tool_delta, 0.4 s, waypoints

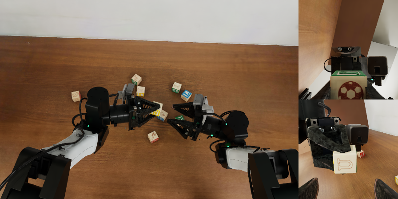R 80 710 288, -94 -1 33, 31 28 91, 60. L 25 705 301, 98 12 18, 7 -96 26, 30. Camera 906, 1 90 43, 100 -1 0

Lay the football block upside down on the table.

R502499552500500500501 L501500502500500501488
